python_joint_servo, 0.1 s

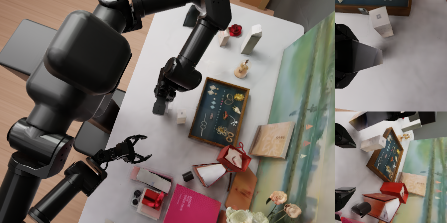R joints 8 -72 70 -133 -31 -8 -33, 218 -102 206, 68 57 -46, 62 -78 -4, 75. L joints 89 141 53 -134 105 57 35, 195 142 185, -2 -2 -100, -99 -16 2, 47. Camera 341 -170 1198, -10 24 -96, 92 39 0
right.servo_j([0.142, -1.253, 1.227, -2.320, -0.534, -0.136, -0.568])
right.gripper.move(0.075)
left.servo_j([1.555, 2.462, 0.930, -2.342, 1.839, 0.997, 0.617])
left.gripper.move(0.047)

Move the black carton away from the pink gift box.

right.servo_j([0.188, -1.168, 1.172, -2.297, -0.490, -0.085, -0.524])
left.servo_j([1.529, 2.427, 0.916, -2.377, 1.738, 1.047, 0.528])
left.gripper.move(0.002)
